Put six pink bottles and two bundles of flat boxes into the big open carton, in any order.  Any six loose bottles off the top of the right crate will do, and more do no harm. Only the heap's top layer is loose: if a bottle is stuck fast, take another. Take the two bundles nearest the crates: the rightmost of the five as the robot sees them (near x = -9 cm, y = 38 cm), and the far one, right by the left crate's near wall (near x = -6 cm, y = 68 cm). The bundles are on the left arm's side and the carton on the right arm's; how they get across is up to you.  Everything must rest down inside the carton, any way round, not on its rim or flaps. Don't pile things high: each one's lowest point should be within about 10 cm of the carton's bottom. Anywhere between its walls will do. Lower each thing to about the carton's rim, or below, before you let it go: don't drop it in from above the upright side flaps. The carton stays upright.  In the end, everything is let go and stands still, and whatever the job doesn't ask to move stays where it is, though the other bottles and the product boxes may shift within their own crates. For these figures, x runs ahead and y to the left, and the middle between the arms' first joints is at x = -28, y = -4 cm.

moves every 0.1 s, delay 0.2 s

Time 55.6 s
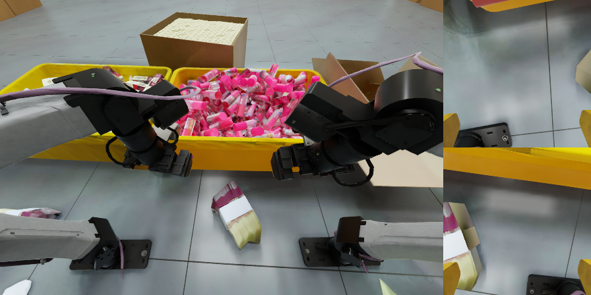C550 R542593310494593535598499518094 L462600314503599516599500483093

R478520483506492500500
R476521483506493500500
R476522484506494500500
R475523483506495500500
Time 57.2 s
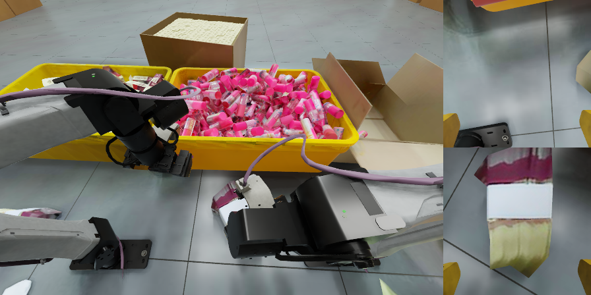C550 R516611286478591536588502548094 L462600314503599516599500483093

R501508504505502498500
R503505505505502499500
R505504506505502498500
R506504507505503498500
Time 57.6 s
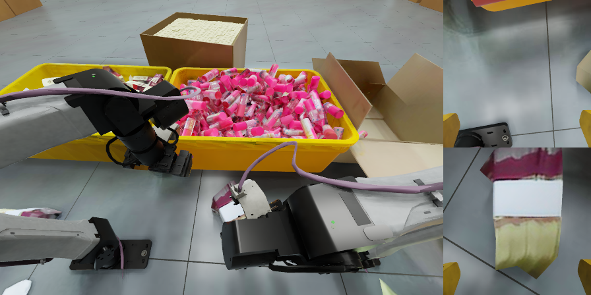C550 R514612284478591536587502549094 L462600314503599516599500483093

R507504508505503497500
R507504508505503497500
R508504508506502497500
R507504507505502497500
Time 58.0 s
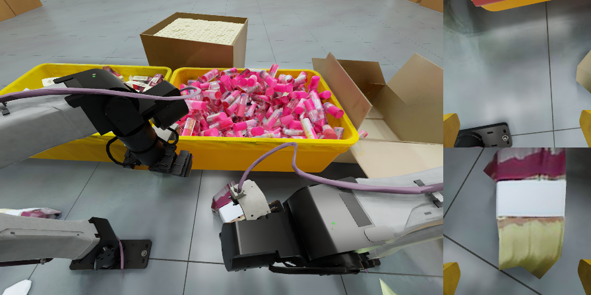C550 R513612284477590537588503548094 L462600314503599516599500483093

R506503505503501497500
R504501503
R503501502
R502501501
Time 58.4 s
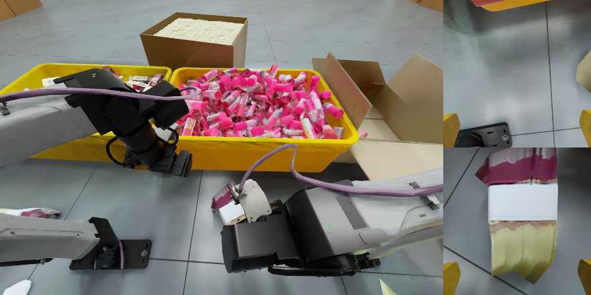C550 R514613286479589540588499547094 L462600314503599516599500483093

hold
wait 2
R496514504500502500500
R491528507500504500500
R489529508500504500500
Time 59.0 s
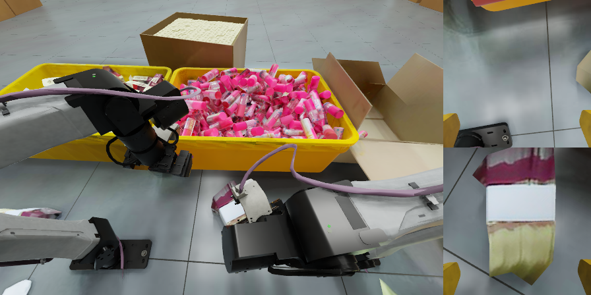C550 R515614286480589541588498547094 L462600314503599516599500483093

R487524507500503503500
R485516505499501506500
R487520505499500506500
R488526506500500504500
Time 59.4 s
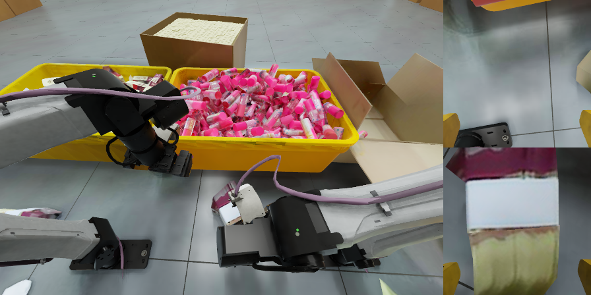C550 R515623288486590542590494544094 L462600314503599516599500483093

R489521504500499503500
R489518503500498504500
R488514504499498505500
R491515504499499504500
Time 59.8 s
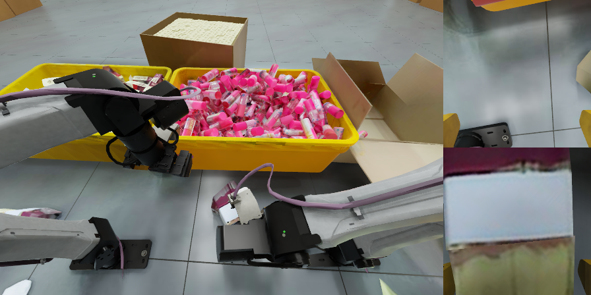C550 R514631290486590542590494542094 L462600314503599516599500483093

R491515503499499503500
R491513501499498503500
R492510501499498503500
R492509501499498503500
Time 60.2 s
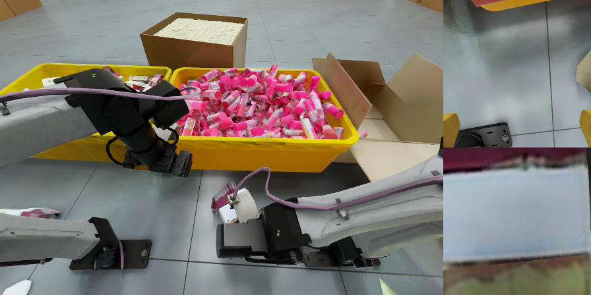C550 R514636292485589542591495542094 L462600314503599516599500483093

R493508501499498503500
R493509501499498502500
R494508500
R494505500
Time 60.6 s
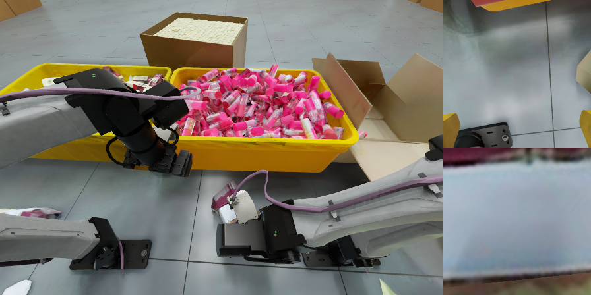C550 R514639292484589543591496542094 L462600314503599516599500483093

R494502499
R495501499
R495500499
R496500499
